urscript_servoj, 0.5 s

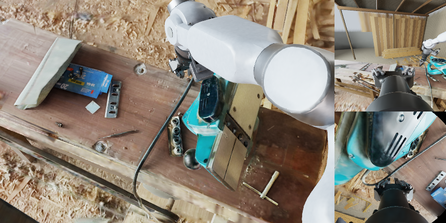R joints -141 -83 66 53 -32 45 -18, 677 -130 26, 20 -1 -98, -29 95 -7, 18. L joints 100 -62 -73 -136 -41 33 21, 420 330 258, 93 -26 -25, -26 -96 0, 90. Camera 121 -26 941, 44 -4 -90, -10 -100 0
servoj([-2.4652, -1.4486, 1.1450, 0.9171, -0.5582, 0.7925, -0.3062]) # right
rq_move(203) # right
servoj([1.7432, -1.0777, -1.2765, -2.3656, -0.7232, 0.5828, 0.3625]) # left
rq_move(0) # left

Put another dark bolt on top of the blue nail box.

servoj([-2.4595, -1.4364, 1.1360, 0.9271, -0.5707, 0.7993, -0.2987]) # right
